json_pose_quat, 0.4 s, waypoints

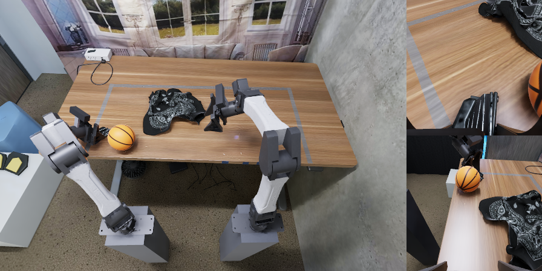R 366 -58 163, 5 90 -44, 100 -3 4, 72. L 404 452 16, 67 -47 -58, -57 -82 0, 62. Camera -187 -11 887, 56 -3 -83, -2 -100 3
{"right": {"position": [0.366, -0.058, 0.163], "rotation": [0.355, -0.601, -0.599, -0.392], "gripper": 0.072}, "left": {"position": [0.404, 0.452, 0.016], "rotation": [0.139, 0.848, -0.265, 0.437], "gripper": 0.062}}

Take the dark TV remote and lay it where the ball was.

{"right": {"rotation": [0.354, -0.601, -0.600, -0.392], "gripper": 0.073}, "left": {"position": [0.403, 0.451, 0.043], "rotation": [0.119, 0.841, -0.277, 0.450], "gripper": 0.047}}
